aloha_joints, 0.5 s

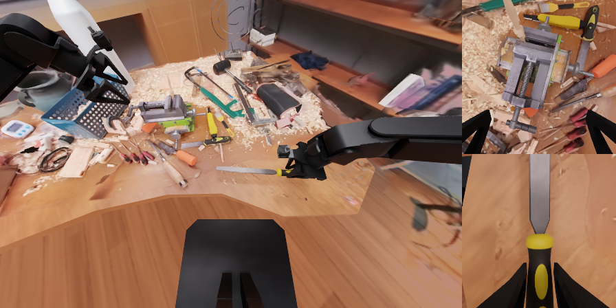R joints -72 56 106 -121 -60 15 50, 391 -161 55, 0 32 -95, 100 -7 -2, 28. L joints 62 -59 -53 70 83 -60 -71, 595 354 200, 22 -48 -85, -92 -40 -2, 99. Torso joints 100. Base. Camera 216 26 465, 51 0 -86, 0 -100 0
[1.087, -1.026, -0.922, 1.218, 1.446, -1.055, -1.236, 0.99, -1.264, 0.975, 1.850, -2.104, -1.054, 0.255, 0.880, 0.28, 0.100, 0.000, 0.000, 0.000]

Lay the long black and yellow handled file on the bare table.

[1.152, -0.903, -0.995, 0.958, 1.397, -1.324, -1.187, 0.99, -1.252, 0.985, 1.831, -2.053, -0.994, 0.359, 0.871, 0.00, 0.100, 0.000, 0.000, -0.003]
